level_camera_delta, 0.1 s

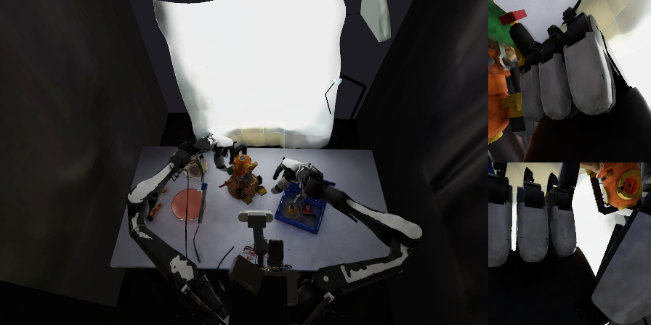R 109 1008 531, -84 53 -5, -15 -32 -94, 60, tips 31 117 77, 34 32 83, 22 77 10, 38 76 -3, 52 74 -17. L -89 1054 653, 56 68 -47, 47 21 86, 45, tips 31 -103 76, 33 -33 79, 21 -71 12, 36 -70 -1, 51 -70 -13. Camera 1200, -1 85 53, 100 2 0

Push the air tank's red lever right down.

R500500500500500500506t500499500i500501500 L498505500500500500497t500500500i500500500
